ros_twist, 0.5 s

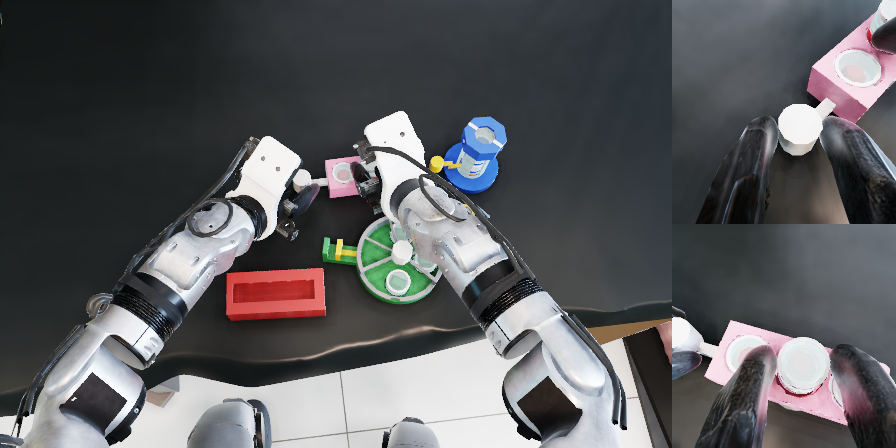R 420 -21 55, 68 40 -62, 50 -87 -1, 27. L 396 66 32, 69 -42 -59, -52 -85 0, 22. Camera 91 -8 723, 35 3 -94, 9 -100 0

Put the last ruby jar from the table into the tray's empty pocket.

right_twist: {linear: {x: -0.001, y: 0.000, z: -0.001}, angular: {x: 0.00, y: 0.00, z: 0.00}}
right_gripper: {position: 0.000}
left_twist: {linear: {x: 0.000, y: 0.000, z: 0.000}, angular: {x: 0.00, y: 0.00, z: 0.00}}
left_gripper: {position: 0.000}
